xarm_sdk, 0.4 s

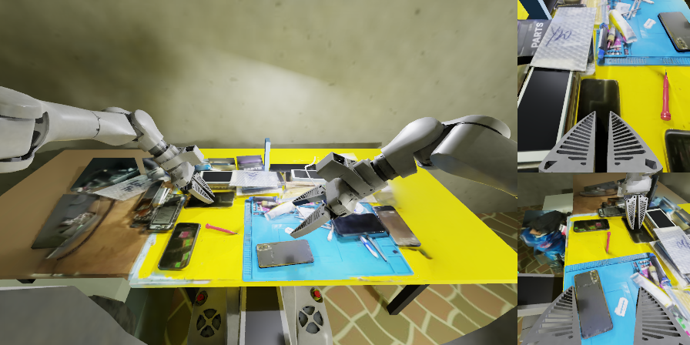R 150 -97 126, 14 62 -77, 98 -21 0, 104. L 335 183 27, 0 -51 -86, -100 0 1, 20. Base. Camera -231 24 575, 79 -3 -61, -3 -100 1
right.set_servo_cartesian([150.0, -96.8, 126.2, 179.8, -39.7, 78.1])
right.set_gripper_position(737)
left.set_servo_cartesian([335.3, 182.6, 26.7, 179.6, -30.8, -89.7])
left.set_gripper_position(140)
base.move(0.0, 0.0, 0.0)

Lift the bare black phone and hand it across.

right.set_servo_cartesian([150.1, -97.0, 126.1, 179.8, -39.6, 78.1])
right.set_gripper_position(745)
left.set_servo_cartesian([323.6, 177.4, 25.8, 180.3, -31.6, -90.0])
left.set_gripper_position(143)
base.move(-0.1, -0.1, 0.0)
